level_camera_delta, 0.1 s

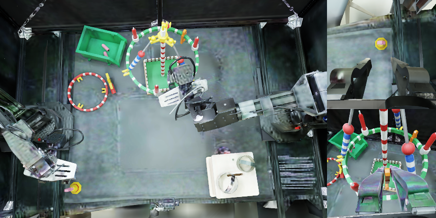R 35 784 276, -31 50 81, 93 2 35, 7. L -338 894 -51, -1 97 -25, -100 1 6, 35. Camera 1052, 0 98 21, 100 0 0

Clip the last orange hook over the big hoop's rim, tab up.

R502533499500499498493 L500500500500500500499
